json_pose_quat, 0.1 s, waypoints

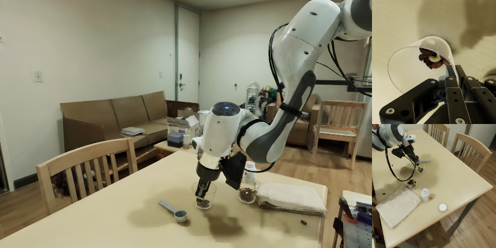R 550 169 51, 30 -18 -94, -22 94 -25, 7. Camera 226 758 471, 53 -81 -24, -84 -55 0
{"arm": {"position": [0.550, 0.169, 0.051], "rotation": [0.139, -0.127, 0.976, -0.108], "gripper": 0.007}}

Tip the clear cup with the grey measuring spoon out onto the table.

{"arm": {"position": [0.550, 0.169, 0.065], "rotation": [0.141, -0.126, 0.976, -0.107], "gripper": 0.006}}
